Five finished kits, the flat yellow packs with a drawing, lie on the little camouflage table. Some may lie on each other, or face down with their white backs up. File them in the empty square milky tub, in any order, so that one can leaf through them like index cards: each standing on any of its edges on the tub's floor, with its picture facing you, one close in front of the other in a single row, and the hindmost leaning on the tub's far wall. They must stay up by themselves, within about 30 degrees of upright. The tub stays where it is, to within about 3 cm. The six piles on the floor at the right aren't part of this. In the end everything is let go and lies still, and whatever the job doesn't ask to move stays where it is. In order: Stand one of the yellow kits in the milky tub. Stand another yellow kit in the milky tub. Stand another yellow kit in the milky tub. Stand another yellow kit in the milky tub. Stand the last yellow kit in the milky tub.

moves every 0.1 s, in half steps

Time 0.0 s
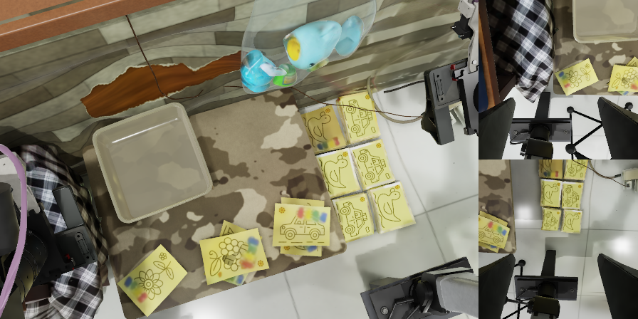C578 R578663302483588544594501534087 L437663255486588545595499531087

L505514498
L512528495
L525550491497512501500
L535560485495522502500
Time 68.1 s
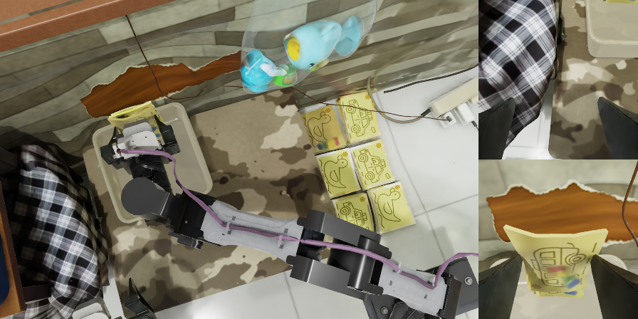C578 R453705312467508594594503533072 L442709236465535587593500538087

R490582506496496486500
R494568503497496489500
R496564503497498489500
R497566501497498489500
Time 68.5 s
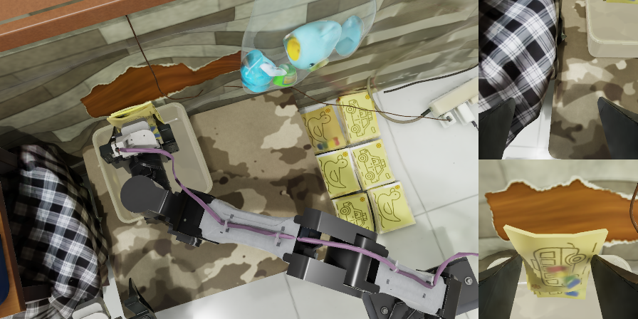C578 R452707313466509594594502534072 L442709236465535587593500538087

R497566501497498489500
R498570499497498489500
R498568499497498489500
R500562500497498489500
R500540500498500492500
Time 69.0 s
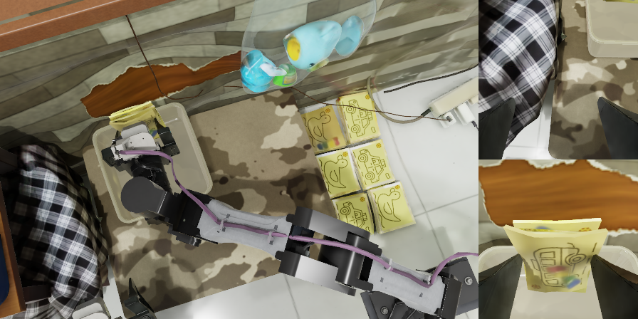C578 R451715313466512593594499535072 L442709236465535587593500538087

R502516501
hold
hold
hold
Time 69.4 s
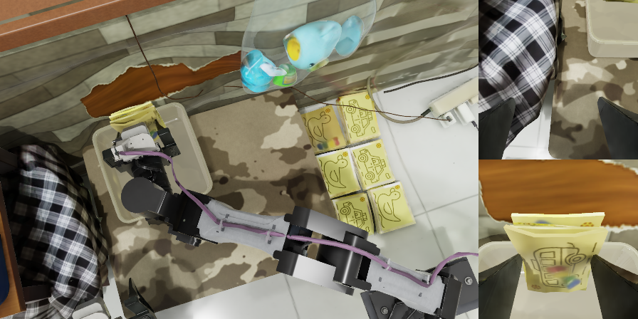C578 R451716313465512593594498535072 L442709236465535587593500538087

R500498500500500500516
R500498500500500500516
R500500500500500500510
hold
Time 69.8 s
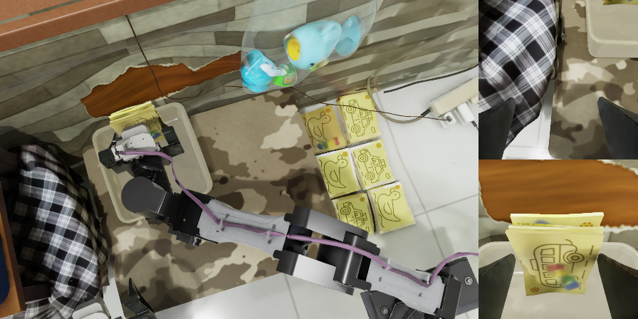C578 R451716313466512593594498535086 L442709236465535587593500538087

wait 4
R499498493
R499496488
R500494475
R503492465
R510480447
R519470431
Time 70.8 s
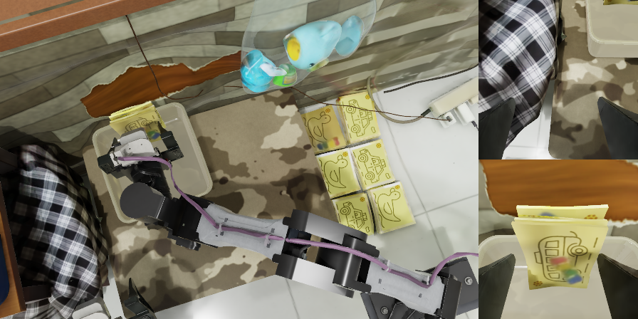C578 R451717309465513593593496536086 L442709236465535587593500538087

R528446426
R532412431501504507500
R529398450502504513500
R525406461502506513500
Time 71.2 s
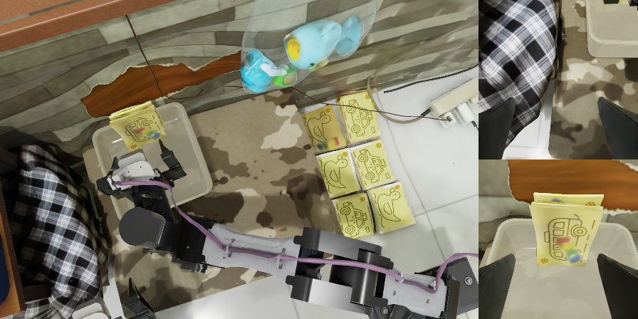C578 R453711300464513592593495537086 L442709236465535587593500538087

R522442475501506507500
R521470482500506504500
R518480487500504504500
R518480487
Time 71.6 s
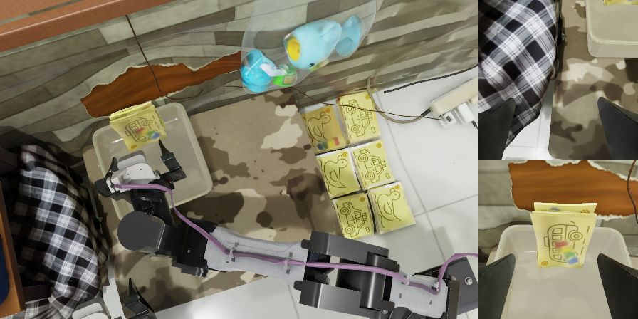C578 R454707299465512593593495535086 L442709236465535587593500538087

R516480486
R516478488499502506500
R510474490501502507500
R506476494501502507500
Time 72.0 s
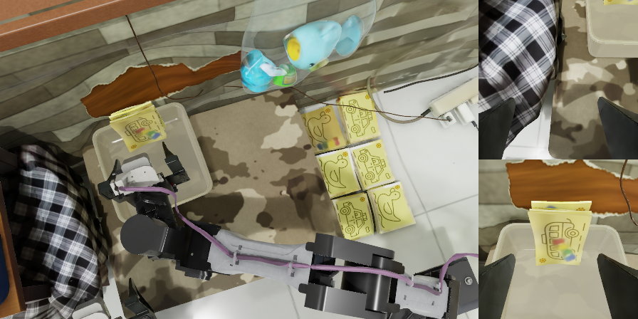C578 R455706298466512593594496535086 L442709236465535587593500538087

R504488497
hold
R500506500
hold
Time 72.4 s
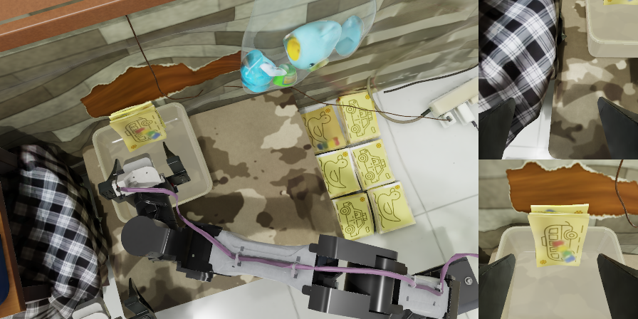C578 R456704297466511593594498534086 L442709236465535587593500538087

hold
hold
hold
hold
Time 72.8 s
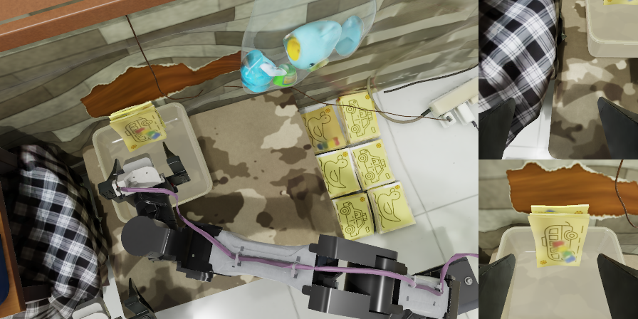C578 R456704297466511593594498534086 L442709236465535587593500538087

hold
hold
hold
hold
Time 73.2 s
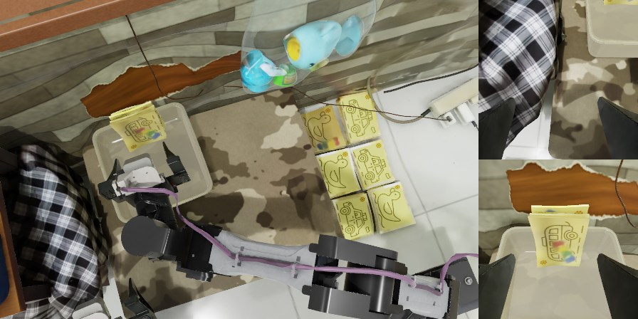C578 R456704297466511593594498534086 L442709236465535587593500538087

hold
hold
hold
hold
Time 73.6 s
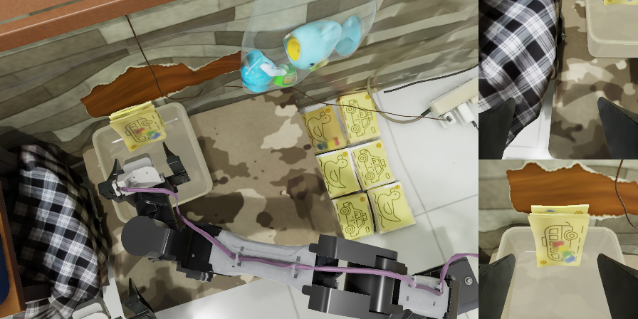C578 R456704297466511593594498534086 L442709236465535587593500538087

done
